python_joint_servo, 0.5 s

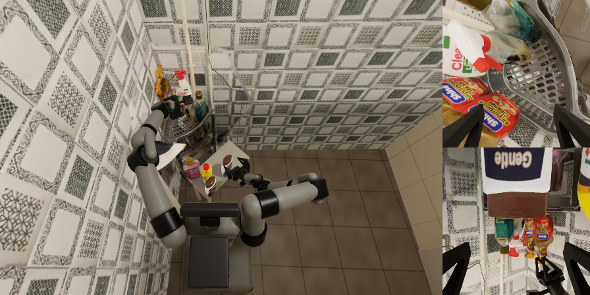R joints -67 62 -116 -114 -125 33 -25, 357 -88 77, 77 53 -36, -56 83 1, 89. L joints -107 24 -117 -55 71 9 -36, 598 196 245, 49 -19 -85, -84 -33 -42, 64. Camera -158 -35 1229, 47 0 -88, 0 -100 0
right.servo_j([-1.173, 1.076, -2.021, -1.992, -2.185, 0.578, -0.440])
right.gripper.move(0.089)
left.servo_j([-1.873, 0.423, -2.048, -0.963, 1.233, 0.149, -0.626])
left.gripper.move(0.064)

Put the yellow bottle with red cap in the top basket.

right.gripper.move(0.090)
left.servo_j([-2.002, 0.381, -2.110, -1.125, 0.990, 0.210, -0.714])
left.gripper.move(0.066)
